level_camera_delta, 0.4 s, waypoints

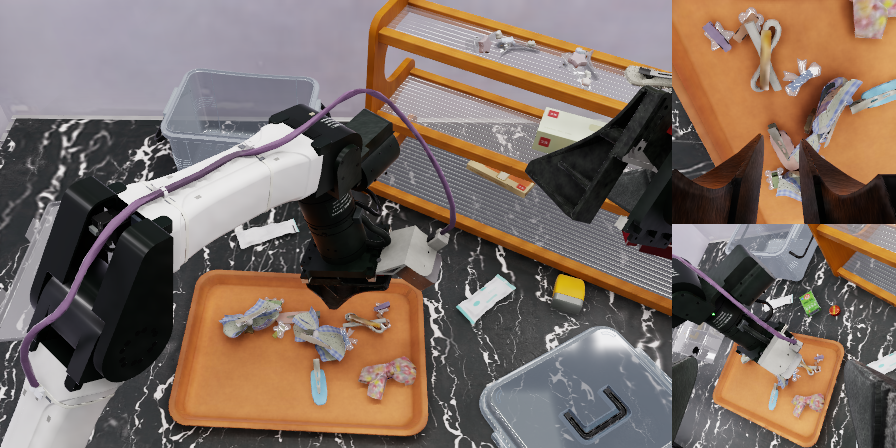R 204 373 375, -42 21 88, 82 49 28, 92. L 5 662 451, 28 95 -13, -29 -5 -96, 21. Camera 734, 0 76 65, 100 0 0

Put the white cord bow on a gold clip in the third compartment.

R500500500500500500500 L531494500500501489501
